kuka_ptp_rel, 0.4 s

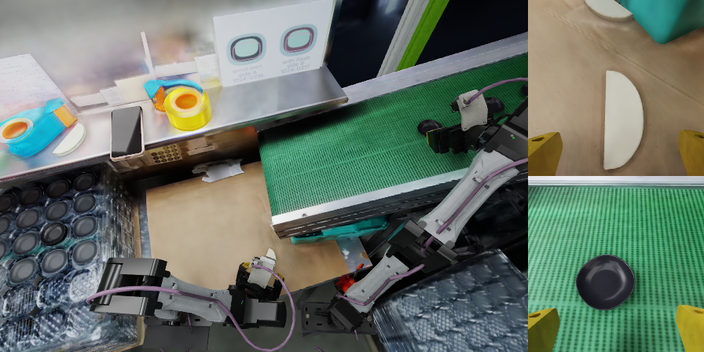R joints -44 119 149 -78 -37 -51, 405 -481 369, 81 6 -59, 25 -94 24, 78. L joints -93 82 29 -18 -49 -65, 113 -12 48, 75 -24 -62, -32 -95 -2, 78. Camera -90 -33 927, 52 3 -85, 3 -100 -2

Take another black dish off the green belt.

R: PTP_REL {A1 2.42, A2 -1.62, A3 -8.29, A4 7.79, A5 1.69, A6 2.18}
R: GRIP(77.7)
L: PTP_REL {A1 6.87, A2 7.36, A3 -1.69, A4 15.58, A5 2.67, A6 9.11}
L: GRIP(63.7)
